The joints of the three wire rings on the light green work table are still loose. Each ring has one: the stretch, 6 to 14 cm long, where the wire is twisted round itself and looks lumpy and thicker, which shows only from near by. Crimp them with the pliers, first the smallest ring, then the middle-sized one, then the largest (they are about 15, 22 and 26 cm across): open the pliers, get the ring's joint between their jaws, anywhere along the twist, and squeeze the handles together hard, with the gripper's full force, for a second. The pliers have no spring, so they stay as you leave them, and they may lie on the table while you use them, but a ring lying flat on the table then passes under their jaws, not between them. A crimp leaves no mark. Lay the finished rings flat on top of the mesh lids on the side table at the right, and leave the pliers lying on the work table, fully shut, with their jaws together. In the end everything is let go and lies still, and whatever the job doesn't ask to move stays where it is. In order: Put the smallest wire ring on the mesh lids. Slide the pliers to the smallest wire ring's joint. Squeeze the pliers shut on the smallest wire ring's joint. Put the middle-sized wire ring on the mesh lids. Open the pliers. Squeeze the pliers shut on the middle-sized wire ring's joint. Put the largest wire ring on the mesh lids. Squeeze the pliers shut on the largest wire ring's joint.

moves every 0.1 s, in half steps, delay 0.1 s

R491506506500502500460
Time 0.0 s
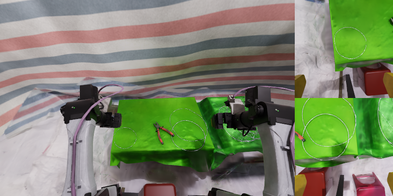C546 R591626334501589545600501497094 L454627339503590543600499495094

R481512515502504500460
R458524522502502500460
R437530528502500500463
R436526526504500499472
R436522524506500499490
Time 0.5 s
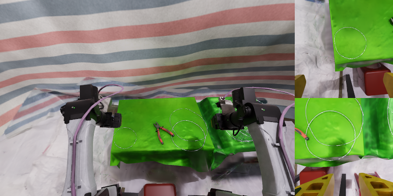C546 R583632337499591542600501500023 L454627339503590543600499495094

R438524523506500499500
R432526525504498501500
R449516520
R450520522504500501500
R442530524502500500500
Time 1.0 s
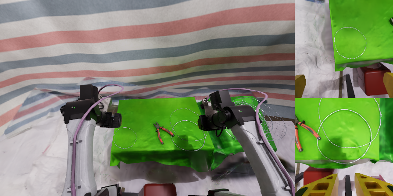C546 R570638340497591541600501505018 L454627339503590543600499495094

R428540525498496500500
R444532524
R446530525500498500500
R442530524502498500500
R426538524500494500500
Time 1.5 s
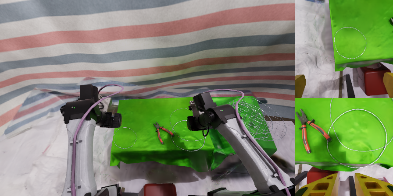C546 R558644343495592539599501510018 L454627339503590543600499495094

R443532520
R445532521500498500500
R442532522500498500500
R425540522500494498500
R441532518
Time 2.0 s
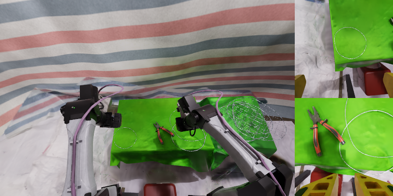C546 R545652346493593536599501516018 L454627339503590543600499495094

R441530520500496500500
R440526523500496500500
R426532526500494500500
R440522523
R438518523502496501500
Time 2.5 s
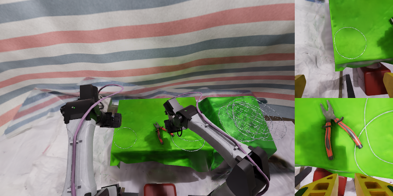C546 R533661348493595531598500522018 L454627339503590543600499495094

R434516524502496501500
R418526528502492501500
R437522521
R439524519500496500500
R433522522500496502500
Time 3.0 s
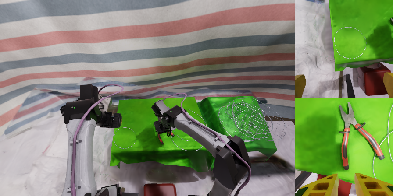C546 R521668350492595529596500527018 L454627339503590543600499495094

R418528526500492502500
R438524515500494500500
R439528512498494500500
R434526516498494500500
R418532520498492500500
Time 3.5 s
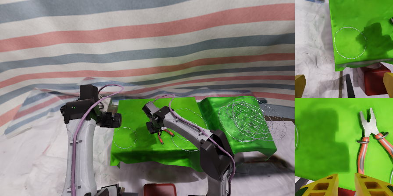C546 R510673354491596527595500531018 L454627339503590543600499495094

R438528509496494499500
R441534504493494498500
R440534506493492498500
R424538510491492498500
R425544504491490498500
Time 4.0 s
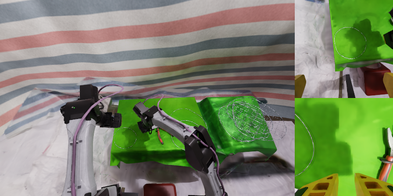C546 R497680358490596526593500536018 L454627339503590543600499495094

R436542497491492496500
R450534496491492496500
R458526498493494498500
R466522496493496498500
R477520491493496498500
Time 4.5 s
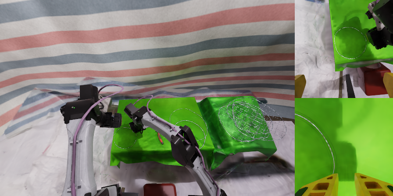C546 R485686361488597523591501540018 L454627339503590543600499495094

R479518491495496497500
R481516490495496497500
R480516493
R478518493
R480520493496496499500
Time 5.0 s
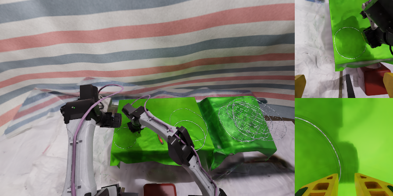C546 R482687362488597523591502542018 L454627339503590543600499495094

R480518493
R485516489
R487512489
R493510487
R493510487
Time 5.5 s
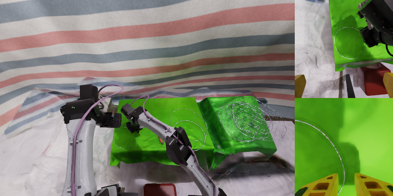C546 R480689362488597522591502542018 L454627339503590543600499495094

R493510487
R493510487
R493510489
R496508493
R500504498
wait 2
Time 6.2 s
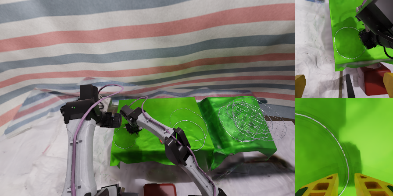C546 R479690361488597520590502543018 L454627339503590543600499495094

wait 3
R503510497498502499500
R505518495495502497500
R507528494495502495500
R506534492494500493500
R506534492494500493500
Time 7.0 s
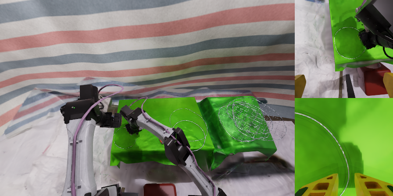C546 R479692360489597519590502543018 L454627339503590543600499495094

R506530492494500493500
R507524494495500495500
R505520495
R503516495497500497500
R503516497
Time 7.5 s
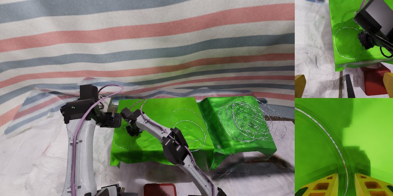C546 R480697360492598517590500543018 L454627339503590543600499495094

R503516497
R503512497
R503508497
R503510497
R503510497
R503510497
R503510497
R503508497
R503508497
R503508497
R503508497
R503508497
R503508497
R503506497498500499482
R503504497498500499482
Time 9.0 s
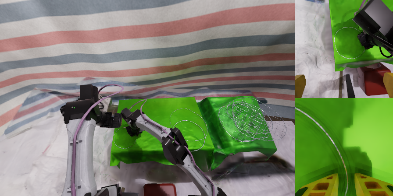C546 R480697360492598516590500543012 L454627339503590543600499495094

R503504495498500499495
R505504497
R503498497
R501492498500500500500
R494468508506498509498
R488446517510496516498
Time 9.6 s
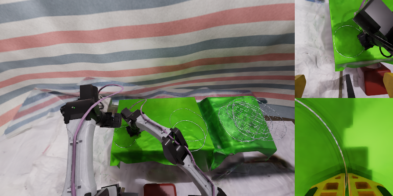C546 R480697360492598516590500543003 L454627339503590543600499495094

R484424537517494527498
R483402558521492536498
R481396560523490538498
R498382577529490542498
R509378582533488544498
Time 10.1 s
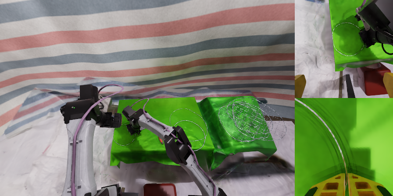C546 R479695363482596519589508545003 L454627339503590543600499495094

R509384574533488542498
R516382576537486543498
R524384574541484542498
R523390562538484538498
R532388566542482537498
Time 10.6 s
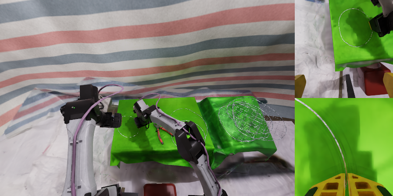C546 R487688373465590528585518549003 L454627339503590543600499495094

R539388567546482538498
R540394556545482534498
R547394559547482534498
R549394560551480533498
R546396555550480529498
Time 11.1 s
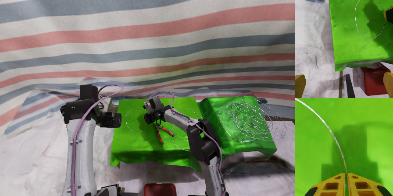C546 R500684381452579537580523556003 L454627339503590543600499495094

R550394556554480526498
R551392558556480526498
R543394549553482524498
R548392554557482521498 L499508513500490502500
R551390558560482519498 L496514526499480504500
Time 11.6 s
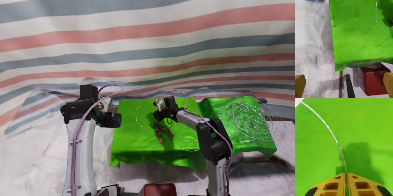C546 R513681388442567546574521564003 L454627339503590543600499495094

R539390550556482518498 L495516530499478504500
R541388552557484513498 L508532543498470507500
R539388550557484513498 L520548551496464509500
R538394546556484509498 L529554553496464509500
R538402546553486508498 L534554549500462510500
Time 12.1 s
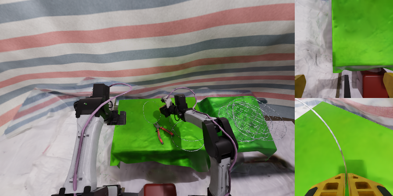C546 R524675397435552555570512571003 L459633344496592540600503504094

R539408544551488506498 L537550543505460511500
R537414545550488504498 L548550536507462513500
R527426537544488504498 L534538531507466511500
R527430537544490502498 L534540529509466510500
R530432540543490500498 L539544526511468512500
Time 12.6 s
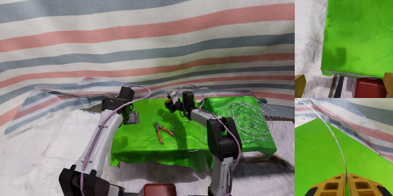C546 R532667403432539562567499574003 L471643349485591537598509518094

R535426543547490499498 L549550523512468516500
R533426542543492500498 L540542521511474512500
R536422537545492498498 L537542526515472513500
R535422535545492498498 L538542528520472514500
R537420536549490497498 L546550530522472515500
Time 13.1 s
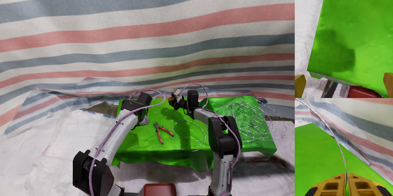C546 R538664409430530565565488575003 L482651352475588539594514530094

R535426533542492496498 L539544526518476514500
R536428528544492496498 L534544531522476513500
R536426522546492493498 L535542535526476512500
R541424523548492493498 L542548539530476515500
R536430520542494494498 L537542532524480513500
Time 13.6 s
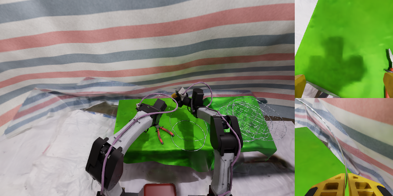C546 R545659413429521567562475574003 L493661357466582545590515540094

R539430517543494492498 L535542533528482512500
R542430511545494491498 L536538537531482511500
R547428509549494488498 L543542543536482512500
R541432509543496490498 L535538533529484511500
R540438505539496491498 L540536531533486509500
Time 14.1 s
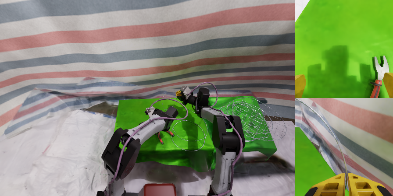C546 R552655415428512569560460569003 L503671362458574553587514548094

R539442501536496489498 L545528532540486505500
R543444498536498489498 L555532534545486506500
R535452500531498491498 L541524527534490506500
R529458499525500494498 L535522518530492505500
R520466497521498495498 L529514510530492503500
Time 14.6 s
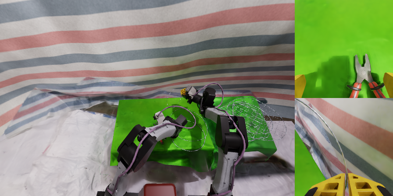C546 R559650415429506570558449564003 L514681365455564563585508553094

R516470496518498496498 L530516505528494506500
R518474496515500494498 L529522501524496507500
R520478497513500495498 L523520501520496507500
R516478498511500495498 L509508504516494506500
R514476499512500497498 L503506503514494507500
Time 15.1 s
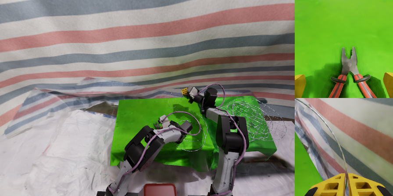C546 R561649415428504570557446562003 L520685365455557569584501554094

R510476500512500497498 L502504501512496507500
R510476500510500498498 L506506499511498510500
R510478500510500498498 L507510496509500510500
R510478500510500498498 L507514494507500511500
R510478500510502498498 L505512497507500511500
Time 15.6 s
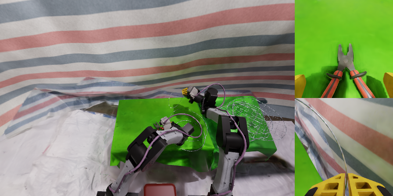C546 R561649414428504570557445561003 L522687364455554571584498554094

R506480501508500498498 L500508498507498511500
R502484500506500499498 L496504501506498509500
R500486500 L492500502504498509500
R500486500 L492500502504498509500
R500488500 L492500502504498509500
